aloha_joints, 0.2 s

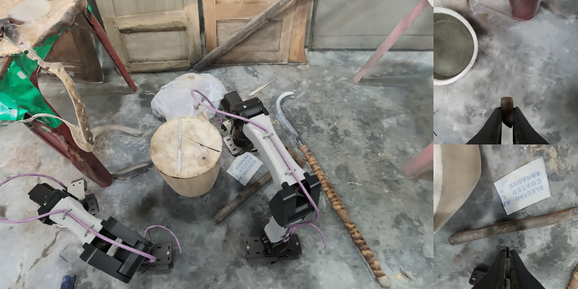R joints 20 93 98 -89 3 -4, 281 -134 246, 11 -1 -99, 41 -91 6, 3. L joints 57 67 47 -55 12 37, 154 408 131, 32 12 -94, 32 -95 -1, 9. Camera -127 -43 968, 52 -1 -85, -6 -100 -2
[1.000, 1.163, 0.829, -0.957, 0.203, 0.648, 0.10, 0.355, 1.629, 1.709, -1.559, 0.053, -0.067, 0.04]

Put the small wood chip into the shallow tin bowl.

[1.071, 1.329, 0.931, -0.862, 0.227, 0.707, 0.00, 0.471, 1.577, 1.814, -1.603, 0.065, 0.165, 0.00]
